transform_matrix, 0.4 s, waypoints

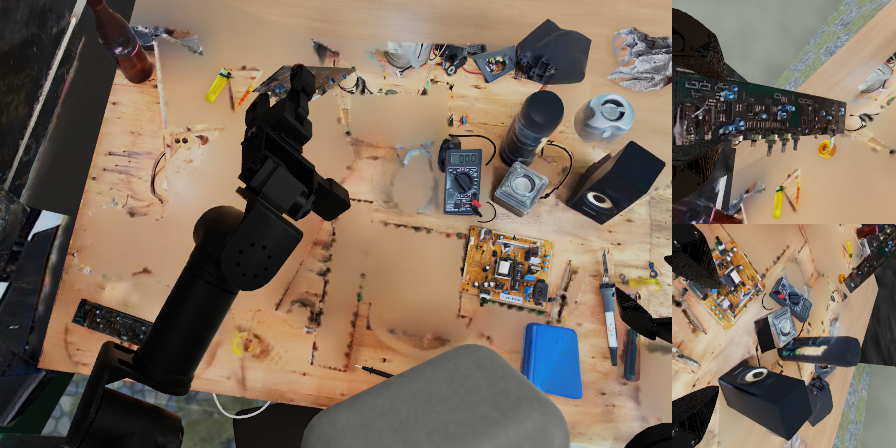R 266 -452 181, 76 28 -59, 35 -94 0, 92. L 634 51 283, 83 -11 -55, -24 81 -53, 60. Camera 154 49 1220, 25 -4 -97, -17 -98 0
right matrix: 0.549 0.353 0.758 0.266 0.210 -0.935 0.284 -0.452 0.809 0.004 -0.588 0.181; gripper: 0.092
left matrix: -0.501 -0.242 0.831 0.634 -0.572 0.813 -0.108 0.051 -0.650 -0.529 -0.546 0.283; gripper: 0.060

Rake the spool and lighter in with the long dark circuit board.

left matrix: -0.505 -0.089 0.859 0.710 -0.117 0.993 0.033 0.015 -0.855 -0.084 -0.512 0.293; gripper: 0.018
